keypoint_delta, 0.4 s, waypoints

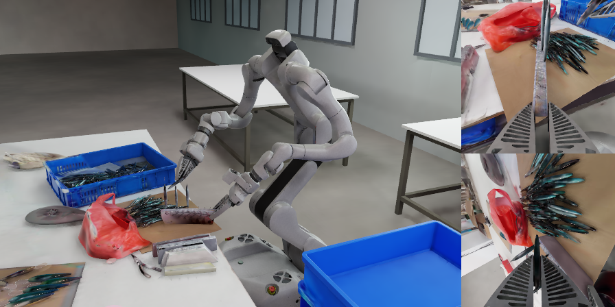R -225 734 1686, -39 60 -70, 60 74 30, 10. L -75 853 1583, -71 70 -1, -1 0 100, 25. Base. Camera 895, 0 34 94, 100 0 0

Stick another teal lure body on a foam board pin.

R550490463505521515506491490 L500500500500500494500500506 B500500500
